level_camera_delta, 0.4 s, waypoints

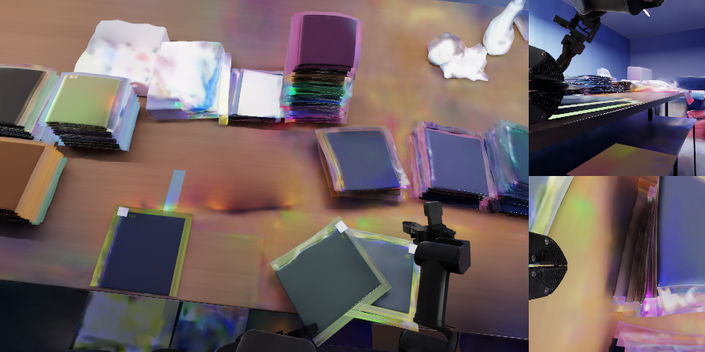R 565 1226 456, -10 82 57, 99 0 16, 0. L 198 1284 101, 95 1 32, -1 100 0, 9. Camera 1343, 2 88 48, 100 -2 0

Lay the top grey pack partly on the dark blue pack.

R500500500 L341501527500470500491
